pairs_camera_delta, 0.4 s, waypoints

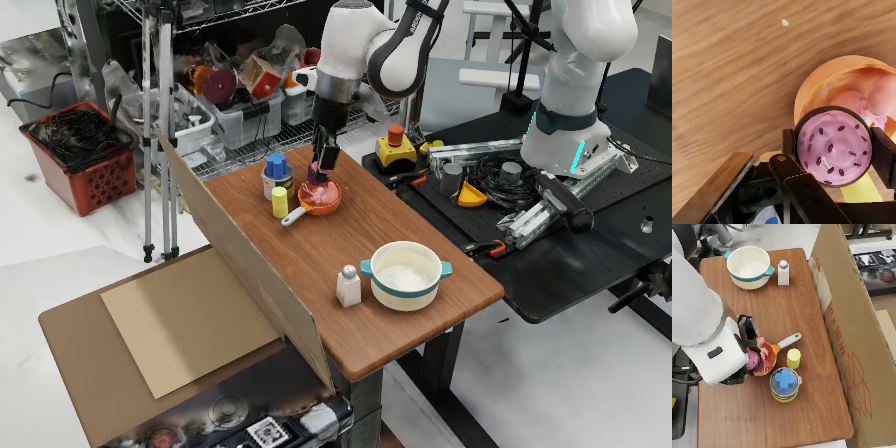R -36 -108 1323, -20 83 52, 17 55 -82, 51. Camera 854, 1 -75 -66

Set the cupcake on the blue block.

position x=-36 y=-78 z=-54 rotation rx=+3.3 ry=+20.1 rz=-10.5 grip=-40
